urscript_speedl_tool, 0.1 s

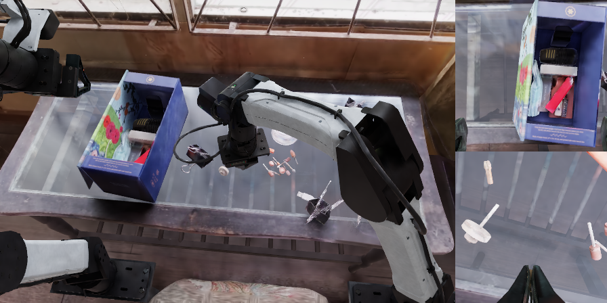R 6 668 348, 0 100 -1, 98 0 20, 4. L -316 410 380, 5 88 47, 99 0 -10, 98. Camera 728, -4 87 50, 100 5 0

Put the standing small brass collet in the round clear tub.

speedl(in_tool([0.078, 0.106, -0.071, 0.05, 0.10, -0.01]), a=5) # right
rq_move(255) # right
speedl(in_tool([0.000, 0.000, 0.000, 0.00, 0.00, 0.00]), a=5) # left
rq_move(0) # left
